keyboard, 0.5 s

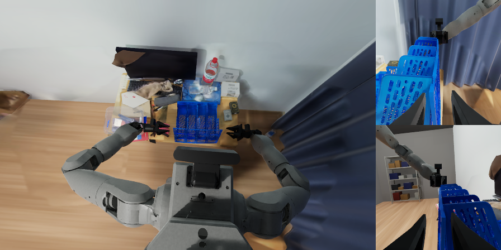R 278 1199 387, -95 -30 5, 3 8 100, 30. L -118 1191 398, 100 3 -2, -2 -8 -100, 30. Camera 1461, 1 94 34, 100 -1 0

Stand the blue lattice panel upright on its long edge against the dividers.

esc
